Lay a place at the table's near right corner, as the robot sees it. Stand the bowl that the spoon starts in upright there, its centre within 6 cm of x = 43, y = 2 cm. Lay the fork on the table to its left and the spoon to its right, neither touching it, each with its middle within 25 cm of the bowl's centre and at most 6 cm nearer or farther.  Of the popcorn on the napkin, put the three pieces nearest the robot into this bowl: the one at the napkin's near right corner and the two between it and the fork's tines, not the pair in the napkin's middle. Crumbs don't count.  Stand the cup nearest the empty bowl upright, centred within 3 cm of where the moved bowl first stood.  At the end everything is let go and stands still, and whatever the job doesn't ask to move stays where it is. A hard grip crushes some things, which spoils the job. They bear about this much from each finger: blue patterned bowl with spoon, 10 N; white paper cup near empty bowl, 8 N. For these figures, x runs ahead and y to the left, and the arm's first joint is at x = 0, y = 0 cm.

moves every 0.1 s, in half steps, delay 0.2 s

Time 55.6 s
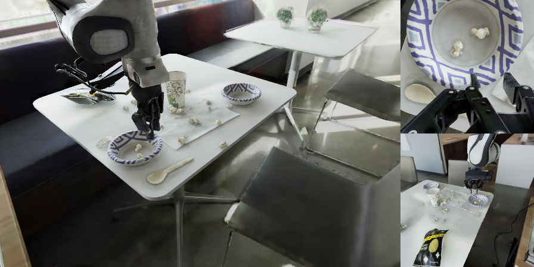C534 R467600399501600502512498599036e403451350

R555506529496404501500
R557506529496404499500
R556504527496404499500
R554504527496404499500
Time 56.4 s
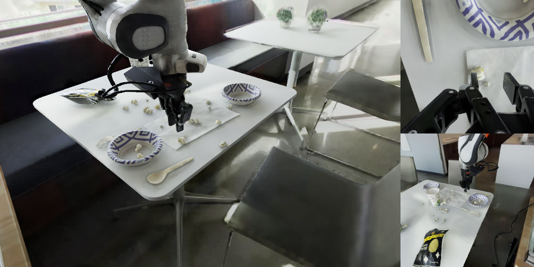C534 R480600408500600502430498571036e412457352

R507494496495482497500
R503498495493490498500
R503498495493494498500
R503498495496496499500
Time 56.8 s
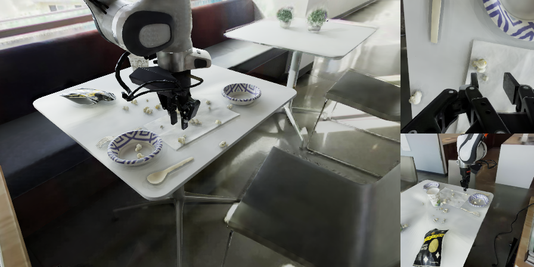C534 R481600408499600502421498561036e414457351

R503498497
hold
hold
hold
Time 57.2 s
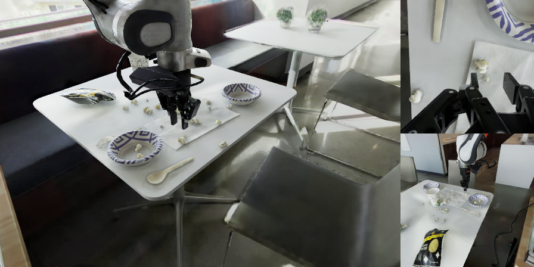C534 R481600408500600501419499559036e414457351

R511522503
R521546508
R521568506
R518582505
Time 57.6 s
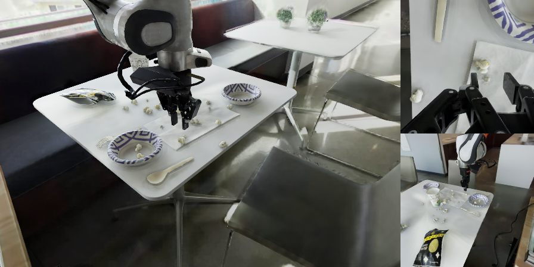C534 R482601408499600500419499559036e415459352

R506572498
R493554492
R496530493
R499510496
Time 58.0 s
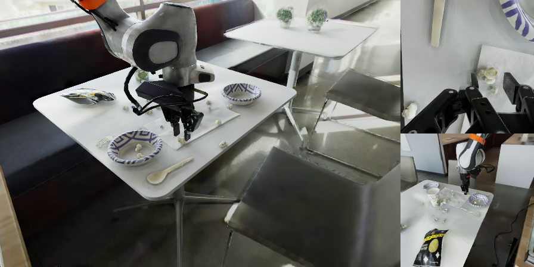C534 R482612407497600499419498559036e420464355

R501498498502502493500
R501494498502502493500
R501496496
R498496494
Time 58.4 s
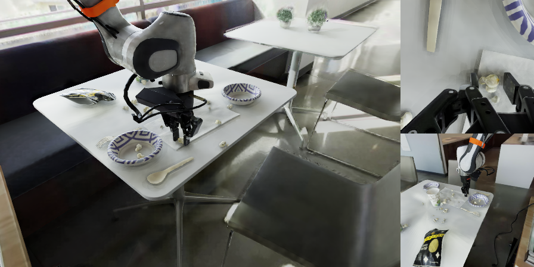C534 R482613407499600500419499559036e421465355

R496496493
R496494493
R494494495
R497494497
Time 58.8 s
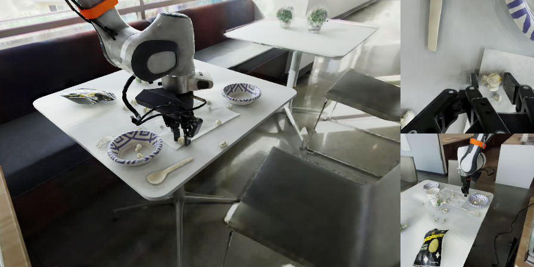C534 R482614407500600500420500560036e421465355

R498494499
hold
hold
hold
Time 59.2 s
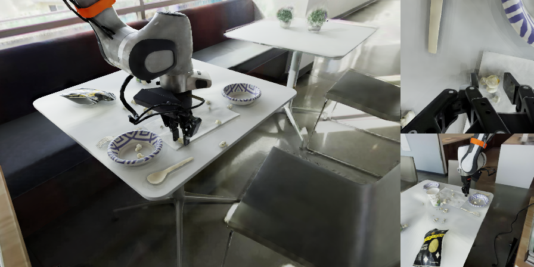C534 R482613407501600500420500560036e420464355

hold
hold
R501502502501500502474
R501502502501500502474
R501502502501500502478
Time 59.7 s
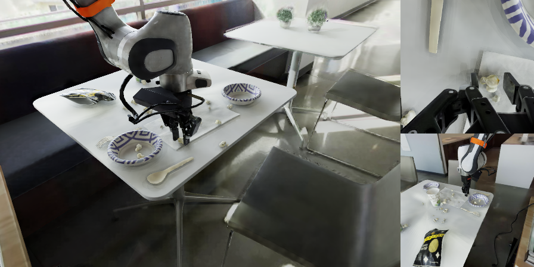C534 R482613406501600500420500560034e420464355

R501502502501500502487
hold
hold
hold
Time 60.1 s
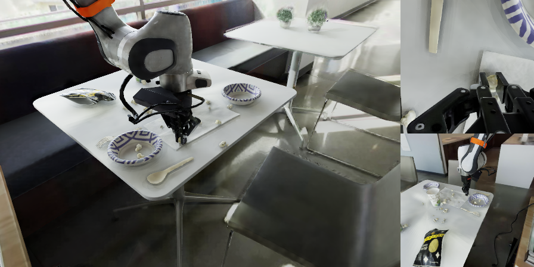C534 R482613406501600500420500560015e420464355

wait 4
R499486504
R499470504
R501438504
R501410502
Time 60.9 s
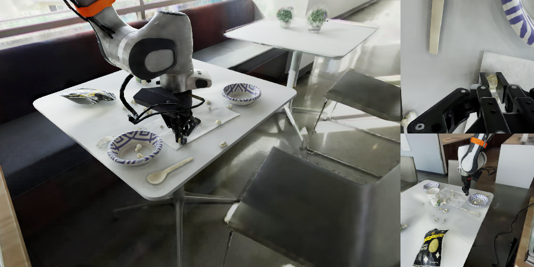C534 R482612406500600500420500560015e419462354

R498420501
R496442499
R493470496
R488490493
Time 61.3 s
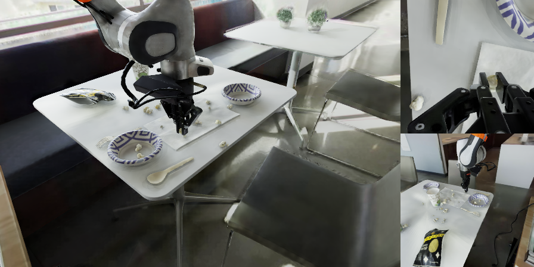C534 R483602407500600500420500560015e416460352

R489498493
R492498494
R498496499
R501494502
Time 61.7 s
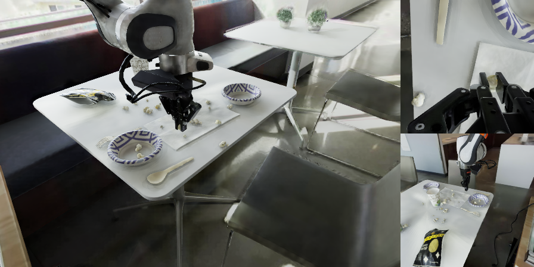C534 R482602407499600500420499560015e415458351

R502496501
hold
hold
hold
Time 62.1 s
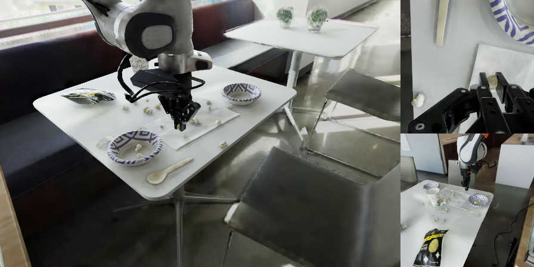C534 R482601406499600500420499560015e414458351

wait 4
R465486479
R428472455
R383460431
R355448414
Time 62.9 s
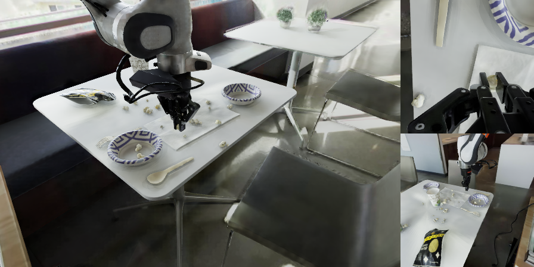C534 R477600404499600500420499560015e410454348

R347456415
R348468421
R383518446
R417562469
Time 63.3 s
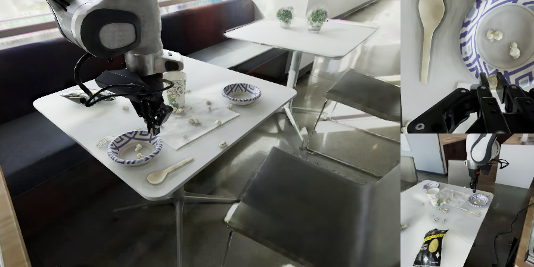C534 R459597394499600500419499559015e402448344

R455582489
R482588503
R495574506
R501560502
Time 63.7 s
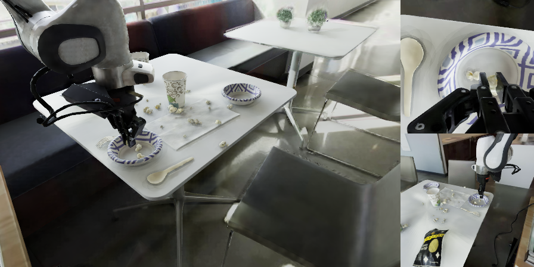C534 R448605389499600502419498559015e400447343

R502542499
R502528499
R504516501495502497514
R505510503495502497512
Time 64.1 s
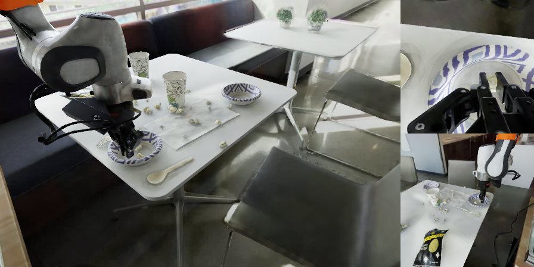C534 R447611388499600502419498559016e404450346

R506508505497502497511
R506508505
R507508504
R505508503
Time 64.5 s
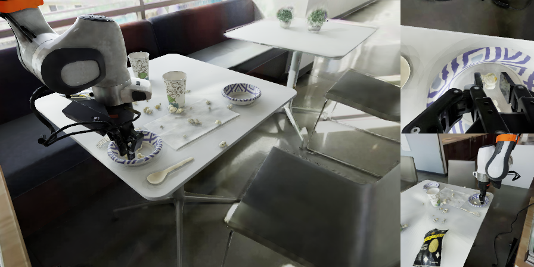C534 R446611388499600501419499559028e404450347

R505508503
R504508505
R506506505
R506502505
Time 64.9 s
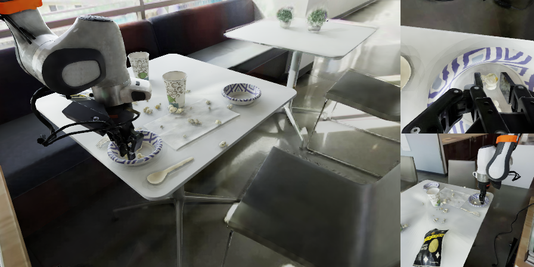C534 R446611388500600500420500559028e404450347

R506500505
R505500503
hold
hold
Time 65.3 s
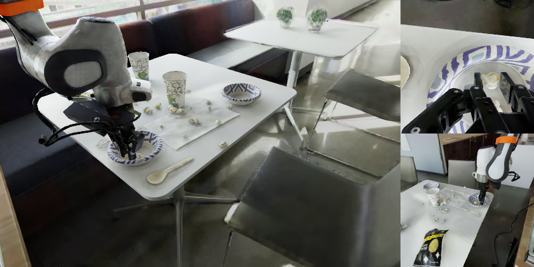C534 R447612389501600500420500560028e405451348

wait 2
R491468492
R485436486
R496412499
R506392513
R524408539503520518540
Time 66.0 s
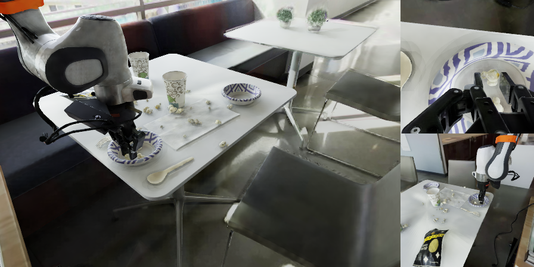C534 R448607390501600500420501560028e402449345

R541432561507542536540
R557462583509556550540
R568484601511564557540
R568502609513566563540
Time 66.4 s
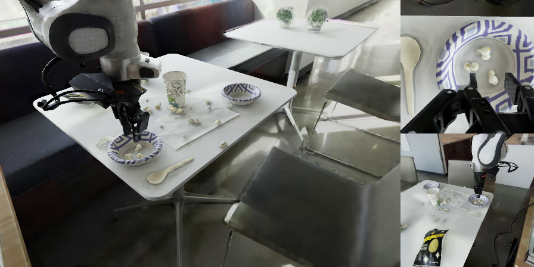C534 R453596395491600502432492573048e400447343

R566510616513570565531
R563510619513572565522
R560504624515574564513
R559496626515574564505
